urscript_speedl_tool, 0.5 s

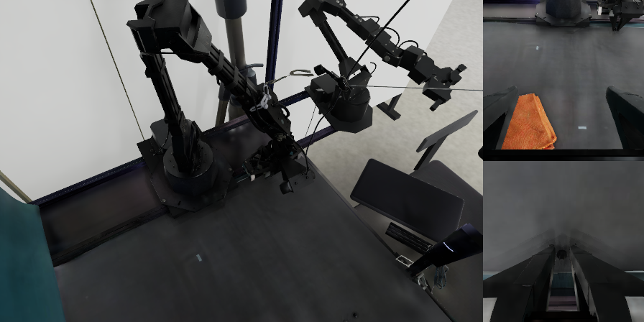R 73 697 483, -6 99 10, -87 0 -49, 9. L 198 437 -97, -49 20 85, 86 -2 51, 66. Camera 712, 0 80 60, 100 0 0

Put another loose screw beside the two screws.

speedl(in_tool([-0.003, 0.002, -0.050, 0.00, 0.00, 0.00]), a=5) # right
rq_move(253) # right
speedl(in_tool([0.000, 0.000, 0.000, 0.00, 0.00, 0.00]), a=5) # left
rq_move(0) # left
